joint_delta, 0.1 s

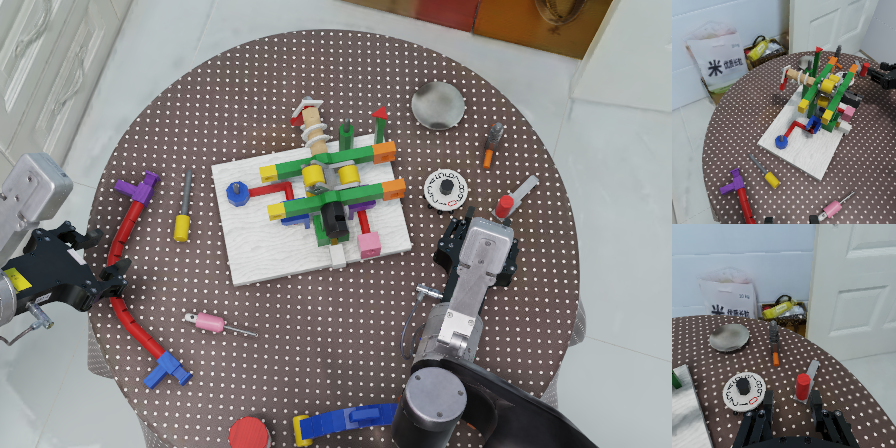R joints 22 31 -67 -102 53 -3 -79, 468 -154 73, 89 -27 -37, -29 -96 0, 35. L joints -77 94 93 -126 -73 32 -9, 376 243 187, 51 -45 -73, -66 -75 0, 35. Camera 123 -6 1075, 32 2 -95, 6 -100 0

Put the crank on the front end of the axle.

R398366683542460612495501 L500500500500500500500501
